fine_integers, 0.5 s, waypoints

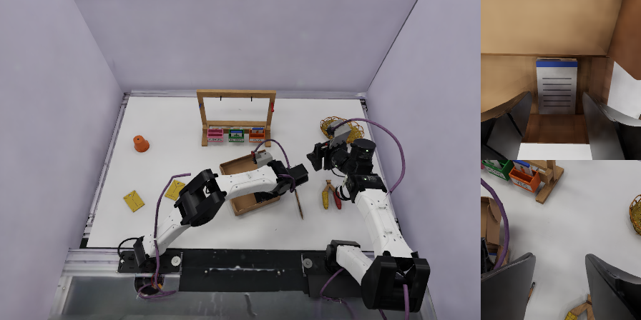R 330 -252 200, 81 40 -42, 44 -90 0, 56. L 252 -84 34, 46 19 -87, 39 -92 0, 61. Camera -149 10 974, 50 0 -87, 1 -100 1
32999,-25201,20005,-23956,-5576,-15219,5613,25151,-8408,3402,-28814,-5854,-7679,6143

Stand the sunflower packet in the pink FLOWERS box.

33002,-25256,19981,-23942,-5587,-15238,5694,25081,-8414,3027,-28702,-5966,-7563,6106
